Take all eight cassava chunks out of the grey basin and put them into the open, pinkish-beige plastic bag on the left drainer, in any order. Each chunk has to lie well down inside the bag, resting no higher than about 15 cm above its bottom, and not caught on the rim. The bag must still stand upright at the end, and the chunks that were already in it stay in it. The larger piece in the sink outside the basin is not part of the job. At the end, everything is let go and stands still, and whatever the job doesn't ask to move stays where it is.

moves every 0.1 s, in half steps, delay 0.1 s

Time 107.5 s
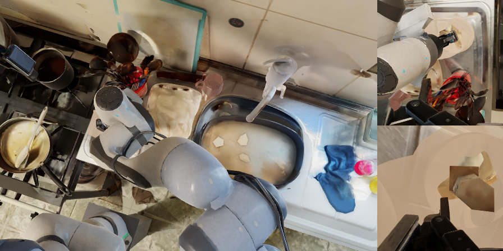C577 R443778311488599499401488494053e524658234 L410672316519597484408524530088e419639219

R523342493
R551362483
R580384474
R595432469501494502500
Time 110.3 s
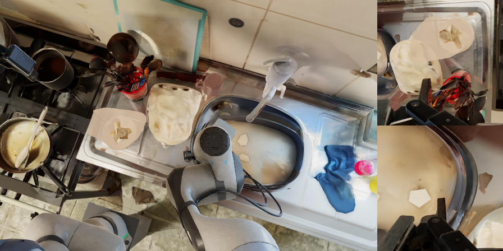C577 R518772283499600504401499487058e538639187 L410672316519597484408524530088e419639219

R563524494510492499500
R571528492510492499500
R559522495510492499500
R563524500510490497500
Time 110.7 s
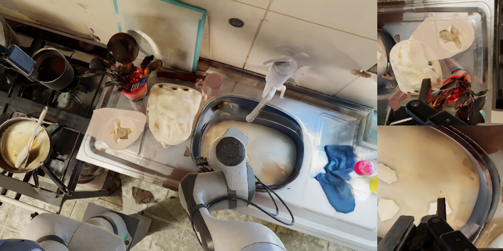C577 R528778280499600506401500486058e539639186 L410672316519597484408524530088e419639219

R569526505511490496500
R578532508511490494500
R564528511509490495500
R566534521507490496500
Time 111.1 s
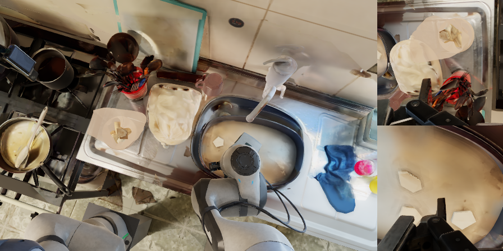C577 R539782278502600509401503485058e540639187 L410672316519597484408524530088e419639219

R566542533506490498500
R570548540506490498500
R559548540504490499500
R545554540504492499500
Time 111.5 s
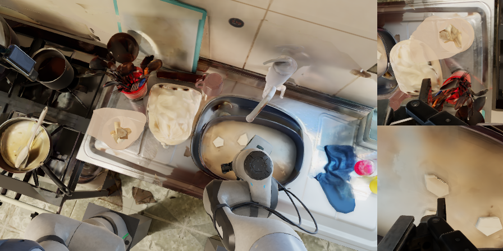C577 R549786279503599511402505483058e542639193 L410672316519597484408524530088e419639219

R529554543504492499500
R519550544504492501500
R514546544
R512540542
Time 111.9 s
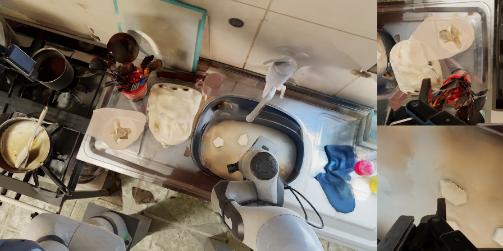C577 R552793280504599512402506481058e545640201 L410672316519597484408524530088e419639219

R512534542
R509530541
R509528539
R508528537
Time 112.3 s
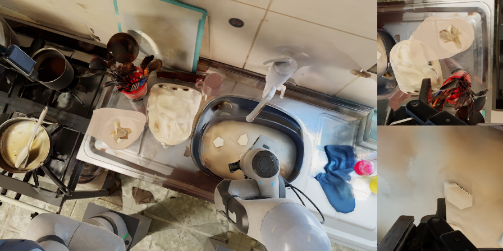C577 R554796281503599511402506480058e547642207 L410672316519597484408524530088e419639219

R510528537
R507524535
R505520534
R500514534
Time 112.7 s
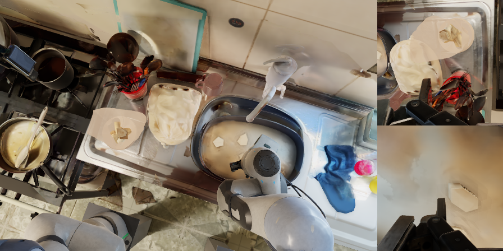C577 R555798282503599511402506480058e549643210 L410672316519597484408524530088e419639219

R500512532
R499510530
R499508530
R498510526
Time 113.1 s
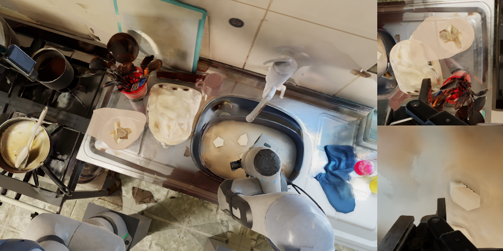C577 R555799284503599512402506480058e549643212 L410672316519597484408524530088e419639219

R497510518
R497506509
R499502503
hold
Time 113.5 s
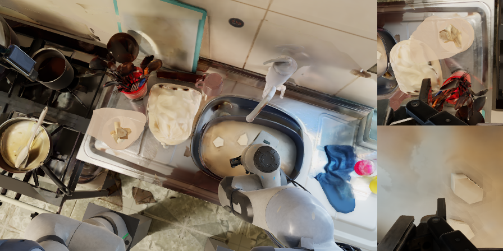C577 R555800286503599513402505479058e550644215 L410672316519597484408524530088e419639219

R501494497
R501494497
R501494497
R501494497
R501494497
R501494497
R501494497
R501494497
R501494497
R501496496
R500498494
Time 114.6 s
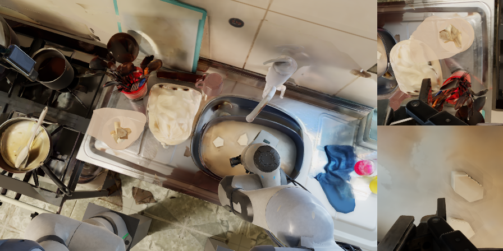C577 R555800287503599514402506479058e550644215 L410672316519597484408524530088e419639219

R500500494
R499500492
R499500492
R500500494
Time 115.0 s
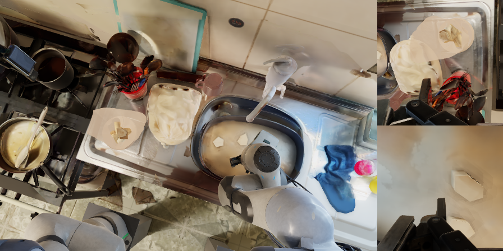C577 R555800286503599513402506479058e550644214 L410672316519597484408524530088e419639219

hold
hold
hold
hold
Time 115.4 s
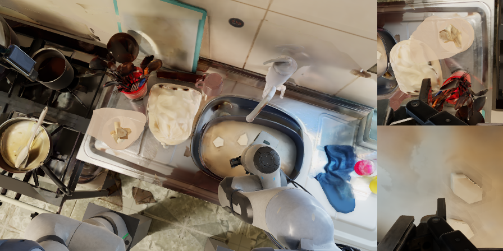C577 R555800286503599513402506479058e550644214 L410672316519597484408524530088e419639219

hold
R503522503
R506540504499502498500
R504554507
R499552511
R497556516
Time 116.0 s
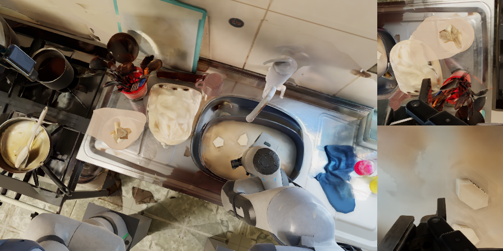C577 R556802284505599513402507481058e550645217 L410672316519597484408524530088e419639219

R496554520
R500550525
R500548525
R500544525
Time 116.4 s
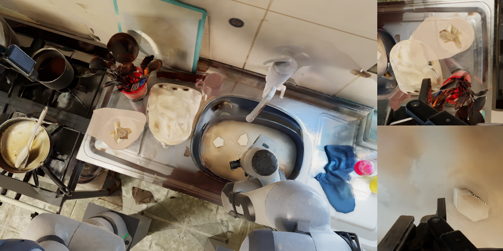C577 R556807284504599513402507481058e550647222 L410672316519597484408524530088e419639219

R502544525
R501542523
R501542523
R500538521
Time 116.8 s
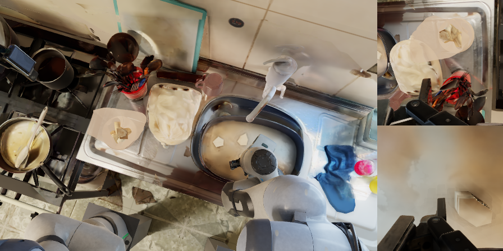C577 R556810285504599512402506481058e550649225 L410672316519597484408524530088e419639219

R500532521
R500526521
R500524519
R500522519
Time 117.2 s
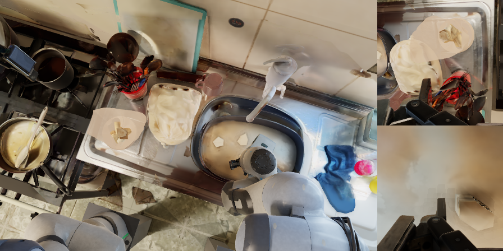C577 R556811285504599512402506481058e549651227 L410672316519597484408524530088e419639219

R499522517
R501522515
R501518510
R501512504
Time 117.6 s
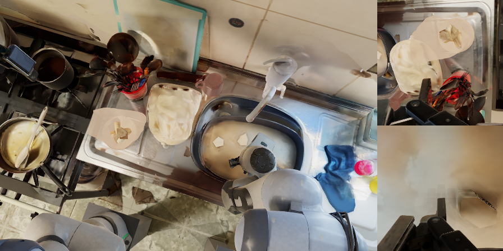C577 R556813287504599513402506480058e549652230 L410672316519597484408524530088e419639219

R501504502
hold
R499494498
R499492498
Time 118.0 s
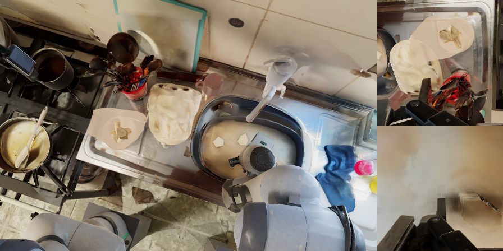C577 R556814288504599513402506480058e549653232 L410672316519597484408524530088e419639219

R499492498
R499492498
R499492498
R499492498
R499492498
R499494496
R498496494
R499498492
R499498492
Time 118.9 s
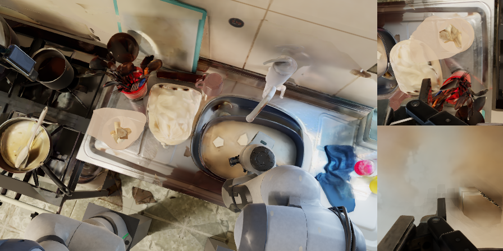C577 R556814288504599514402506480058e549653231 L410672316519597484408524530088e419639219

R499500492
R500500494
R501500496
hold
hold
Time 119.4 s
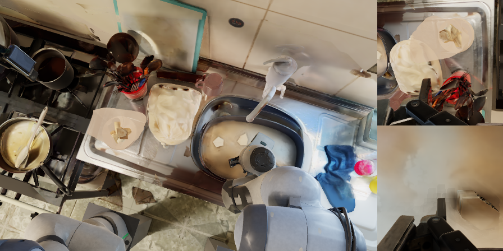C577 R556814288504599513402506480058e549653231 L410672316519597484408524530088e419639219

R502500499498500501460
R502500499498500501460
R502500499500500500460
R501500502500500500460
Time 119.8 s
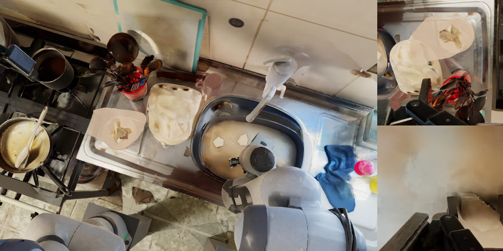C577 R556813287504599513402506480033e549653231 L410672316519597484408524530088e419639219

R498500501500500500466
R498502501500500500467
R498500501500500500467
hold
